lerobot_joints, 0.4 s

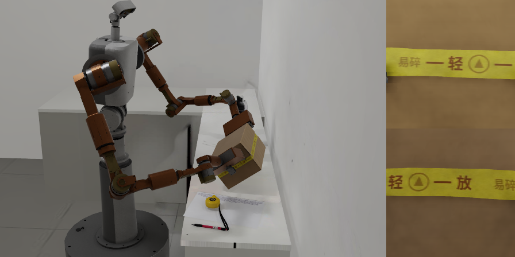R joints 117 -65 -106 -85 87 43 83, 598 -194 150, 44 80 -40, -77 11 -63, 84. L joints 51 91 -76 -75 -69 58 -80, 636 91 149, 20 -90 -40, 78 -11 62, 84. Base. Head -10 50. Camera 576 -1908 934, -9 94 -34, 100 9 0
{"right_j1.pos": 117.4, "right_j2.pos": -64.5, "right_j3.pos": -106.5, "right_j4.pos": -85.4, "right_j5.pos": 87.2, "right_j6.pos": 43.2, "right_j7.pos": 83.4, "right_grip.pos": 100, "left_j1.pos": 50.9, "left_j2.pos": 90.8, "left_j3.pos": -76.0, "left_j4.pos": -75.2, "left_j5.pos": -69.5, "left_j6.pos": 58.0, "left_j7.pos": -80.3, "left_grip.pos": 100, "forward.pos": 0.0, "left.pos": 0.0, "turn_left.pos": 0.0, "pan.pos": -10.0, "tilt.pos": 49.9}

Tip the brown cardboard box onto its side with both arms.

{"right_j1.pos": 123.0, "right_j2.pos": -64.1, "right_j3.pos": -107.3, "right_j4.pos": -78.1, "right_j5.pos": 93.0, "right_j6.pos": 50.8, "right_j7.pos": 83.6, "right_grip.pos": 100, "left_j1.pos": 49.4, "left_j2.pos": 90.8, "left_j3.pos": -75.7, "left_j4.pos": -73.7, "left_j5.pos": -68.0, "left_j6.pos": 59.2, "left_j7.pos": -88.6, "left_grip.pos": 100, "forward.pos": 0.0, "left.pos": 0.0, "turn_left.pos": 0.0, "pan.pos": -9.9, "tilt.pos": 49.8}
